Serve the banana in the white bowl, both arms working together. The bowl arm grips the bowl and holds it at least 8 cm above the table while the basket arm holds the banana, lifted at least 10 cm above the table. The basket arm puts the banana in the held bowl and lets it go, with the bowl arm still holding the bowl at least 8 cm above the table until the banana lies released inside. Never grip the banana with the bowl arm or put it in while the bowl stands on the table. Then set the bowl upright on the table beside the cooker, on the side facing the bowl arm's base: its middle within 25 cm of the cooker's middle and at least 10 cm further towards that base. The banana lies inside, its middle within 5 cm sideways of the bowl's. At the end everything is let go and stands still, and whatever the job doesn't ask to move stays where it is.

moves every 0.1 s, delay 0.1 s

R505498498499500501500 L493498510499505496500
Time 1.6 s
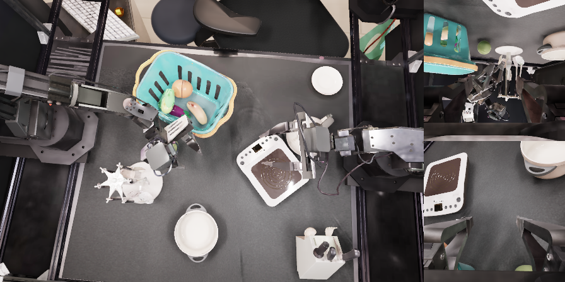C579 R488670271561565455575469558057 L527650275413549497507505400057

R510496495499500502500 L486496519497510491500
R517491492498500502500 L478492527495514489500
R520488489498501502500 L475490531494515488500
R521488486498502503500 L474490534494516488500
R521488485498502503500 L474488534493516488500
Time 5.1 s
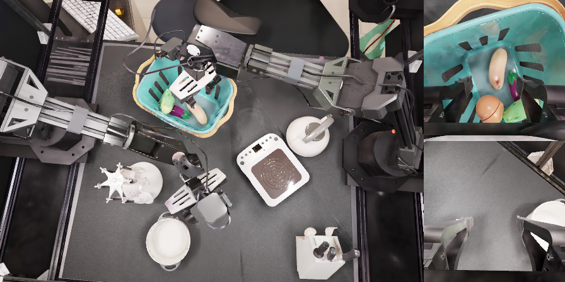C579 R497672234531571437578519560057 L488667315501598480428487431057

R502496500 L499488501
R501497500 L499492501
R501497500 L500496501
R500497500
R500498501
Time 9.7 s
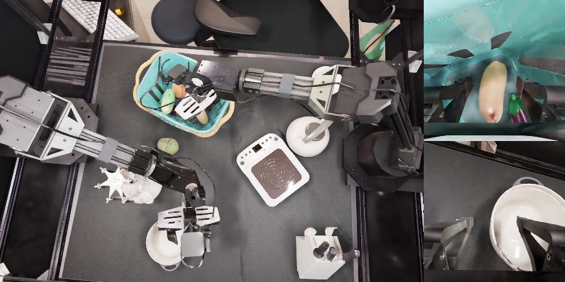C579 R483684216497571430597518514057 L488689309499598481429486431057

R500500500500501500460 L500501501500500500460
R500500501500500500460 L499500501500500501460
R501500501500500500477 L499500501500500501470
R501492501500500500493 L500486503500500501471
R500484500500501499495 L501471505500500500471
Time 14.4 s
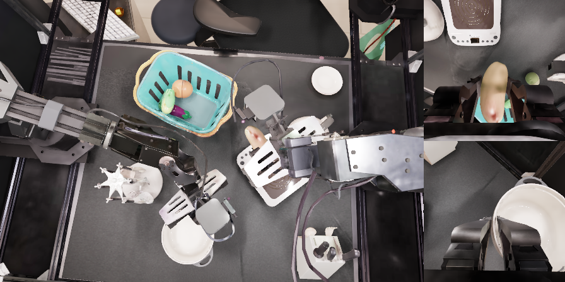C579 R498656233535572440574518565006 L523629273484598515418495444029

R509505517501491501495 L522508469506503497490
R507505514501493501495 L515509477505501496490
R506506515501494501495 L511511477506501496490
R507506516501493501495 L510512474507503497490
R509506518501491501495 L511512464508503497490
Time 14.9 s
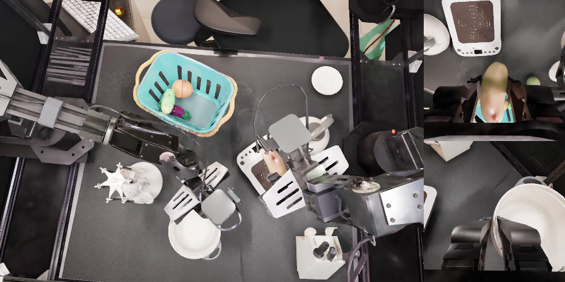C579 R502656237541572444567518572006 L530627260483596521415496448029

R507505514501493501495 L506512474506501497490
R507505515501493501496 L495513476507502497490
R508505516501492501496 L486515474508504498490
R510505519501491501496 L483517466509503498490
R509506519501492501496 L477518467508502498490
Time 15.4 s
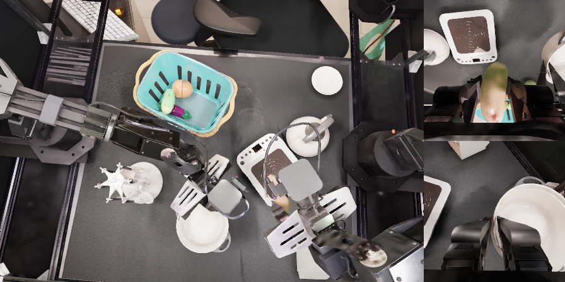C579 R505656242546573449558518579006 L529628246483594529413500451029

R509505517502492501495 L470519473506501498490
R509505516502492501495 L465520478505501498490
R507505512501495500496 L475517488504502498490
R505504509 L473517492503502497490
R503504508 L467517491503501498490
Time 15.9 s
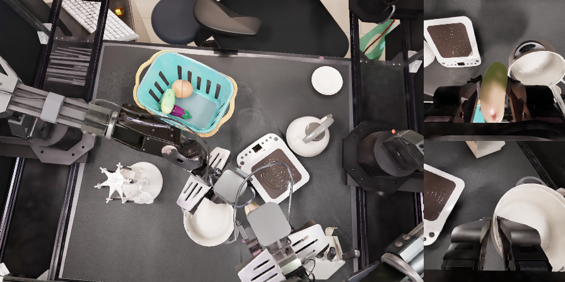C579 R508656245550573454551518584006 L518632236483593532412501452029

R502504506 L461520490503500497490
R501504505 L472517496503500497490
R501505506 L472522504502501498490
R501504505 L468527507502502498490
R501504504 L469529509502502498490
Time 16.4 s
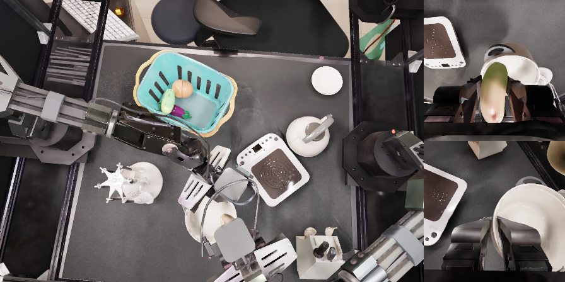C579 R508656246551573454551518584006 L505637231483593532413501451029

R499504501 L479532513503501498490
R499504500 L487532514502501498490
R499504500 L492533515503501497490
R499504500 L495530515503501496490
R500503500 L497528513503501497490
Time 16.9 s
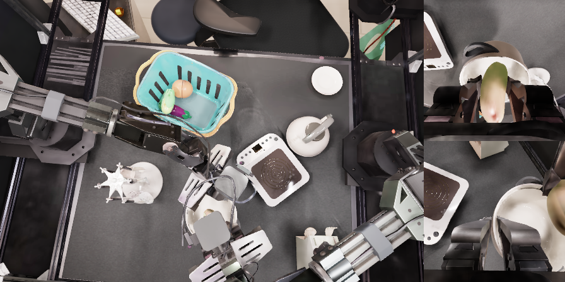C579 R508656247551573454551518584006 L500644234482593532413500451029

L499528511503501497490
L499526510502501497490
L499522511502502497490
L499521511502502497490
L500521510502502497490
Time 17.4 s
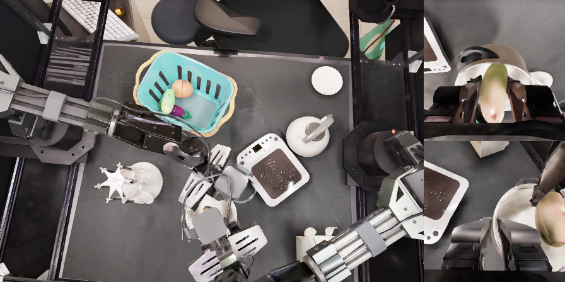C579 R508657247551573454550518585006 L499649235482593532413500451029

L500522509502502497490
L500520510503502497490
L501518510503502496490
L500516510503501496490
L501516510503501496490
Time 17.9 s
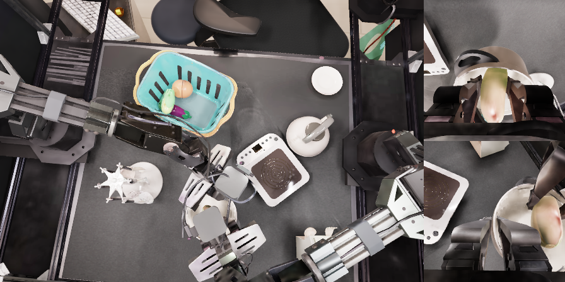C579 R508657247551573454550518585006 L499651235482593532413500451029

L501515509502501497490
L500515509502502497490
L500511507502501497490
L500507505
L500503502
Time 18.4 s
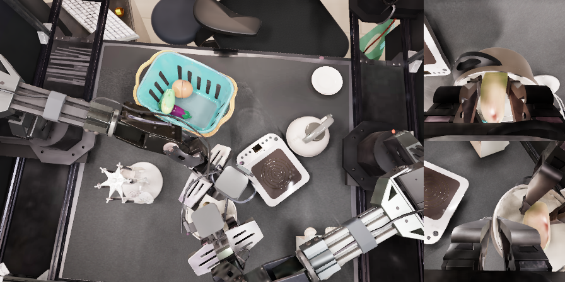C579 R508657247551573454550518585006 L499655237485593534412504452029

hold
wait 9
L500499500500500501514
L500500500500500500513
L500500500500500500510
hold
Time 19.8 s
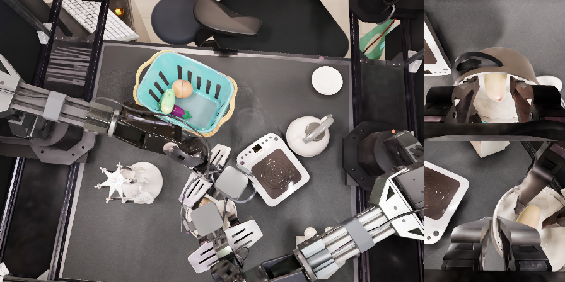C579 R508657247551573455550518585006 L499655237486593534412504452039

hold
hold
L502488494
L504476490
L507465484
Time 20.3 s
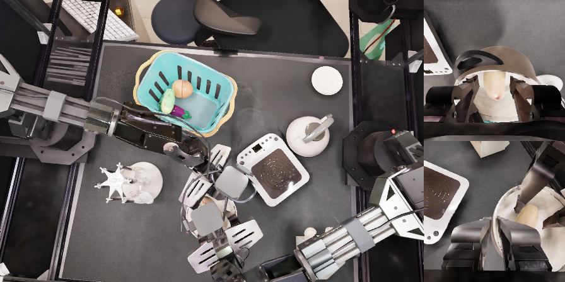C579 R508657247551573455550518585006 L500652237487593535412505453039

L510462480
L510468480
L515469481
L520468483
L519468485
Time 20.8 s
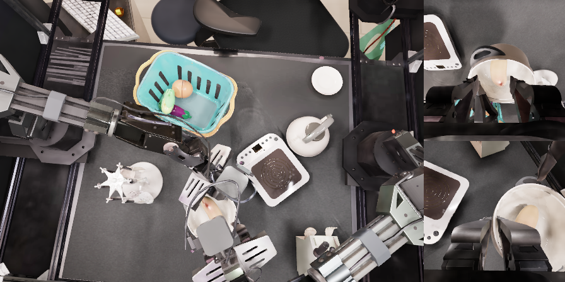C579 R508657247551573455550518585006 L505641232488593536412507453039

L525467491499499503500
L531468497499499503500
L529474500
R500510500 L532479503
R499522500 L536482507
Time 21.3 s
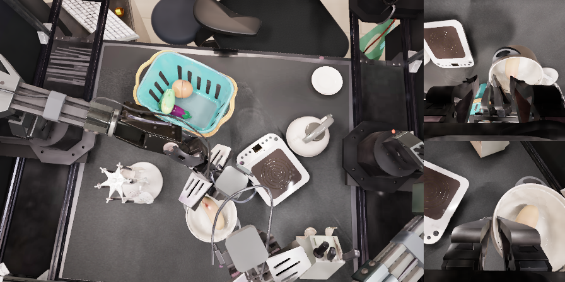C579 R508658247551573454551518584006 L516631231487593535412505453039

R501523501 L532483507
R501529500 L532485505
R501535501 L532486506
R501527501 L524490503
R500526500 L513495500
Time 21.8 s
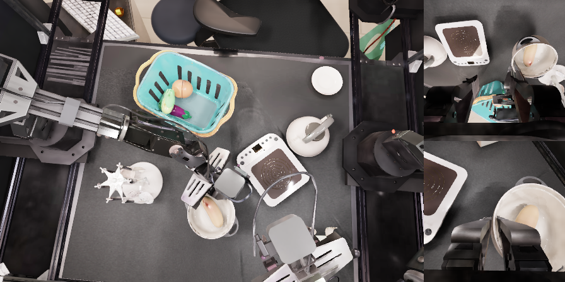C579 R508670247551573454551517584006 L528624235485593535412504453039

R500525500 L506499498
R500526500 L504500497
R500519501 L504500496
R500516500 L503500497
R500514500 L501500498
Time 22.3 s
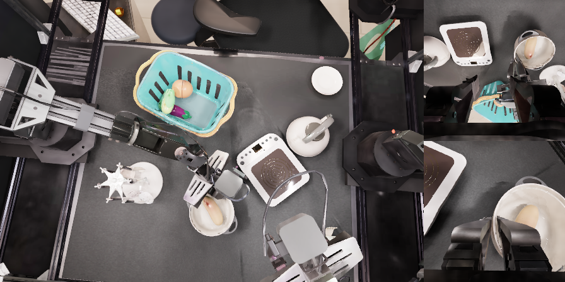C579 R509678247551573454551518584006 L529624235485593535412504452039

R500513500
R499512500
R499510501
R499510500
R499510500
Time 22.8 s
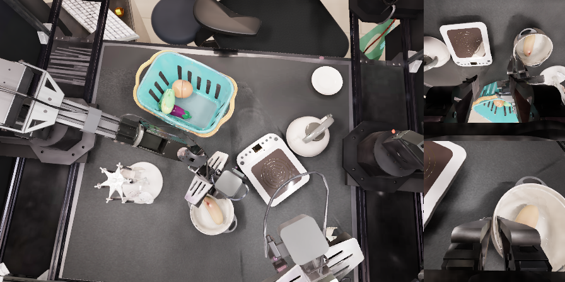C579 R509683247551573454550518585006 L530624235485593535412504452039

R499509500
R499506500
R499503499
R498503500
R499502500
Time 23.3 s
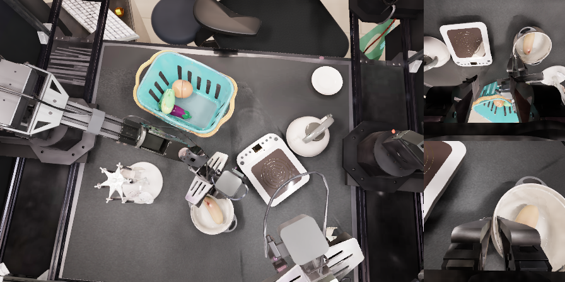C579 R509684247551573454550518585006 L530624235485593535412504452039

R499502500
R499502500
R499502500
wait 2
R500501500501500500530
R499501500501500501530
R499501500500500501521
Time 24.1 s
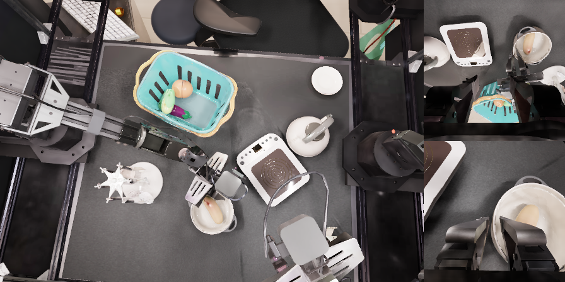C579 R508685247551573455550517585030 L530624235485593535412504452039

hold
hold
R502499501
R501499501
R501482501
R501464501
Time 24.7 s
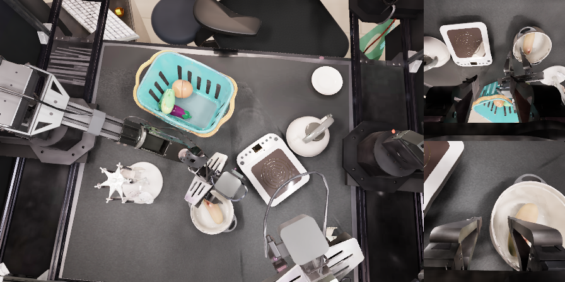C579 R507686247549575455550519585033 L530624235485593535412504452039

R504443510
R507433520500501496500
R508438529501500496500
R508444534501499497500
R506462523
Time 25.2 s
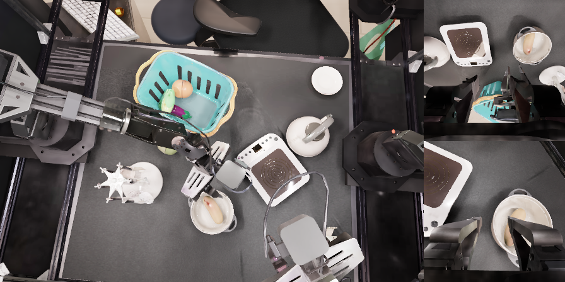C579 R508665254548575454550519584033 L530624235485593535412504452039

R505477512
R503487504
R504488502499499497500
R504489502499499497500
R503492502
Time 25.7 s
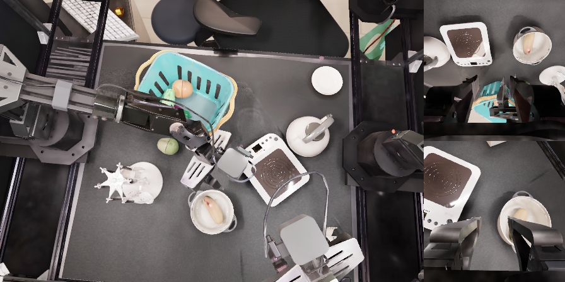C579 R508661256549574454551518584033 L530624235485593535412504452039

R503494502
R502497502
R501499501
hold
hold
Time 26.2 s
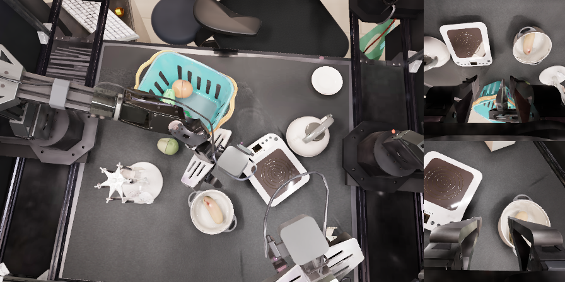C579 R509659257550574454550518585033 L530624235485593535412504452039

hold
hold
hold
hold
hold
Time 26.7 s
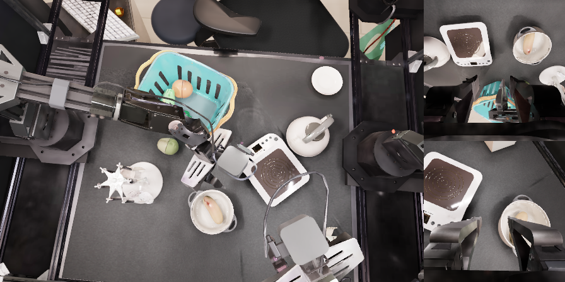C579 R509659257550573455550518585033 L530624235485593535412504452039

hold
hold
hold
hold
hold
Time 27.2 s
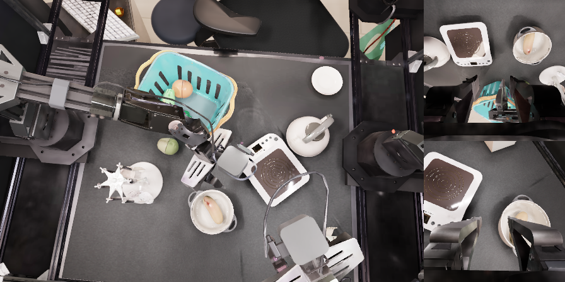C579 R509659257550573455550518585033 L530624235485593535412504452039

done
